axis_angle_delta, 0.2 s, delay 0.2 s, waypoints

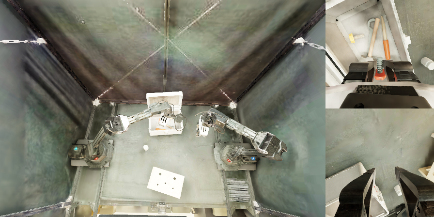R 116 -224 181, -28 16 -95, -93 19 31, 32. L 218 5 141, -4 6 -100, -95 30 6, 11. Camera -175 8 1137, 44 0 -90, 2 -100 1

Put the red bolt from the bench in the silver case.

right position: 0.0 0.0 0.0; rotation: -0.77 0.13 0.62 0.5; gripper: 3.3
left position: -0.1 0.1 -5.1; rotation: -0.41 -0.33 -0.85 1.2; gripper: 0.0
